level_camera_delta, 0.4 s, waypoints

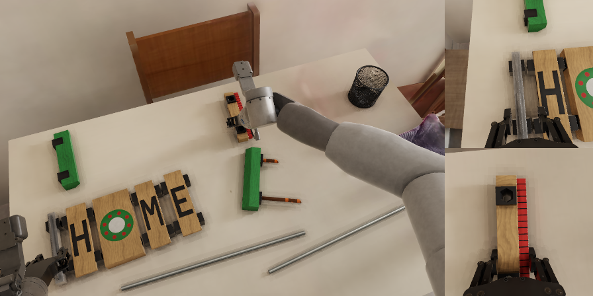R 51 788 573, -12 87 48, 97 0 24, 41. L -362 739 189, -22 75 62, 94 -1 34, 39. Camera 811, 0 85 53, 100 0 0

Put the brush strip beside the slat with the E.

R510452492507486498459 L521489518499511491502
